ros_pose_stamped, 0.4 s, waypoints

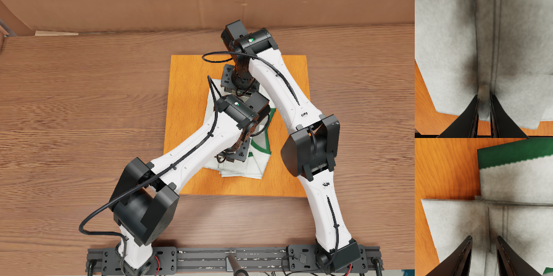R 460 -25 108, 9 15 -98, -19 -97 -16, 28. L 270 14 109, -1 11 -99, -27 -96 -10, 11. Camera 45 32 888, 33 3 -94, -2 -100 -4
right_pose: {position: {x: 0.4603, y: -0.0254, z: 0.1081}, orientation: {x: -0.991, y: 0.101, z: -0.036, w: 0.079}}
right_gripper: {position: 0.0284}
left_pose: {position: {x: 0.2699, y: 0.0138, z: 0.1088}, orientation: {x: -0.989, y: 0.137, z: 0.014, w: 0.053}}
left_gripper: {position: 0.0113}

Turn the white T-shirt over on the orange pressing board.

right_pose: {position: {x: 0.4610, y: -0.0261, z: 0.1052}, orientation: {x: -0.991, y: 0.101, z: -0.042, w: 0.080}}
right_gripper: {position: 0.0295}
left_pose: {position: {x: 0.2699, y: 0.0138, z: 0.1087}, orientation: {x: -0.989, y: 0.136, z: 0.015, w: 0.052}}
left_gripper: {position: 0.0000}
